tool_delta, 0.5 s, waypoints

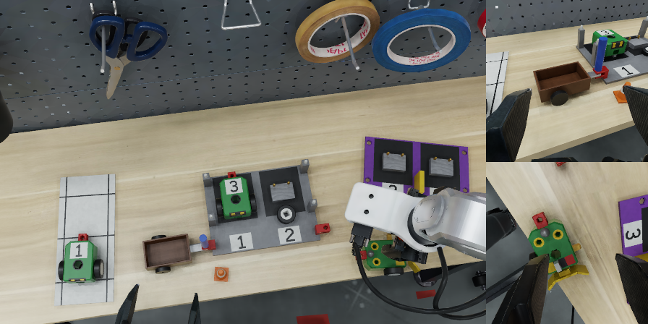R 202 712 165, -11 98 15, 32 -11 94, 52. L -104 730 79, 14 22 97, 99 0 -14, 75. Camera 787, 0 94 35, 100 0 0

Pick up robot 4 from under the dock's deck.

R505477503514485465501 L500500500500500500499
